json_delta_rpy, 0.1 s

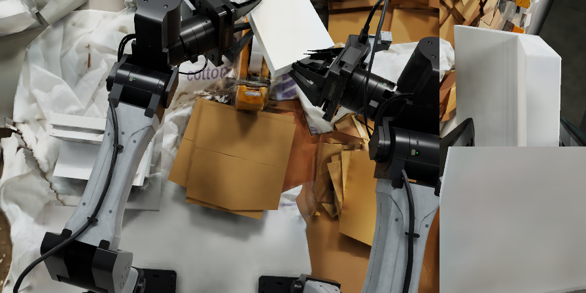R 379 -88 415, 46 87 -20, -40 1 -92, 12. L 479 -32 359, 54 -80 -27, 43 -2 90, 55. Camera 148 2 983, 17 1 -98, 5 -100 0

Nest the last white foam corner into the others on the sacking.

{"right": {"grip": 0.08}, "left": {"position": {"x": -0.2, "y": 0.6, "z": -0.2}}}
